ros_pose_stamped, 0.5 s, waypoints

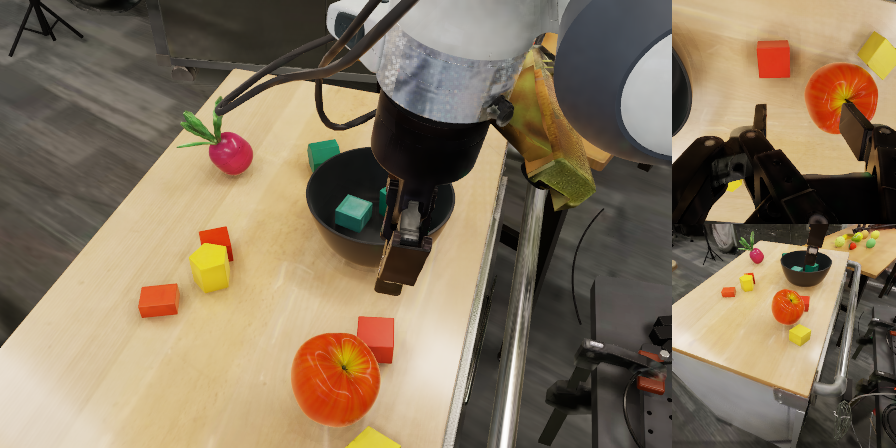R 449 74 157, 14 -1 -99, -15 99 -3, 54. Camera 389 438 549, 20 -69 -69, -96 -28 0
pose: {position: {x: 0.4493, y: 0.0739, z: 0.1569}, orientation: {x: -0.076, y: 0.995, z: -0.009, w: 0.067}}
gripper: {position: 0.0537}

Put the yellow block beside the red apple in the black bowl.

pose: {position: {x: 0.4275, y: 0.1797, z: 0.1135}, orientation: {x: 0.164, y: 0.981, z: -0.016, w: 0.103}}
gripper: {position: 0.0532}
